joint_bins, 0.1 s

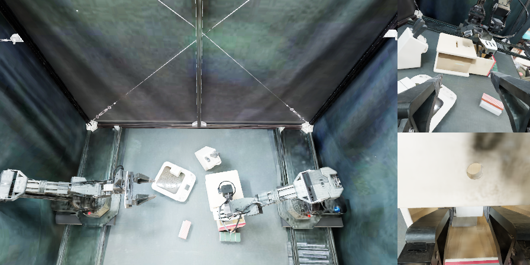R joints 8 7 30 0 53 89, -55 -141 51, 1 -1 -100, 18 -98 1, 36. L joints 6 -47 80 -1 -25 -16, 29 184 211, 9 -99 -14, -94 -13 31, 62. Camera -234 -5 1252, 45 0 -89, 1 -100 0

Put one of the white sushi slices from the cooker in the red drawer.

128 128 128 128 128 128 100 128 128 128 128 128 128 253
